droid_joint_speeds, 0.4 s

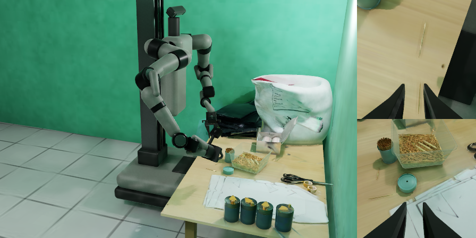R joints 11 85 -25 -94 39 -36 -46, 362 -310 138, 34 79 -52, 92 -39 0, 19. L joints 0 54 -67 -134 -3 60 -6, 238 33 79, 14 -31 -94, -95 -31 -4, 22. Torso joints 298. Base. Camera 684 -1748 848, -32 88 -34, 94 34 0

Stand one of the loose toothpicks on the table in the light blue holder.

[0.00, 0.00, 0.00, 0.00, 0.00, 0.00, 0.00, 0.78, -0.23, -0.30, -0.23, 0.21, -0.05, 0.56, -0.16, 0.74, 0.000, 0.000, 0.000, 0.000]
